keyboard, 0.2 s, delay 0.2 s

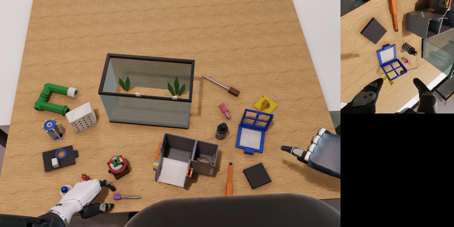R 276 679 245, -37 80 47, -81 -52 25, 45, tips 11 88 175, 12 148 182, -3 97 122, -22 100 124, -41 101 123. L -155 864 186, 58 82 0, 0 0 100, 32, tips -10 94 175, -10 144 186, 4 98 123, 23 100 124, 41 103 123. Camera 886, 0 89 45, 100 0 0

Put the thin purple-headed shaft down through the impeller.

R> z4 L> d1 f1 w1 x3
